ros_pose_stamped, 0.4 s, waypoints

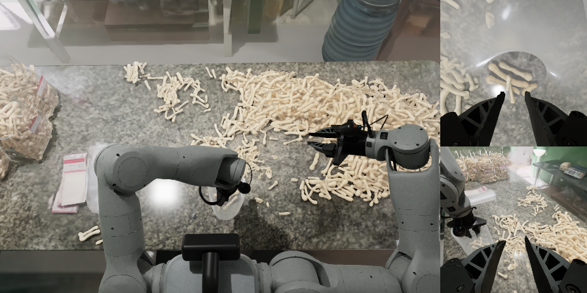R 398 -294 371, 38 75 -54, 89 -45 0, 32. L 314 -39 102, 1 1 -100, -94 35 0, 32. Camera -23 -37 1195, 44 2 -90, 0 -100 -2
right_pose: {position: {x: 0.3978, y: -0.2936, z: 0.3710}, orientation: {x: -0.746, y: -0.460, z: -0.409, w: 0.253}}
right_gripper: {position: 0.0325}
left_pose: {position: {x: 0.3139, y: -0.0395, z: 0.1023}, orientation: {x: -0.570, y: 0.822, z: 0.002, w: 0.004}}
left_gripper: {position: 0.0322}

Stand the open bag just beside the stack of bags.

right_pose: {position: {x: 0.3978, y: -0.2936, z: 0.3708}, orientation: {x: -0.747, y: -0.460, z: -0.409, w: 0.253}}
right_gripper: {position: 0.0333}
left_pose: {position: {x: 0.3141, y: -0.0390, z: 0.1271}, orientation: {x: -0.571, y: 0.821, z: -0.008, w: -0.007}}
left_gripper: {position: 0.0334}
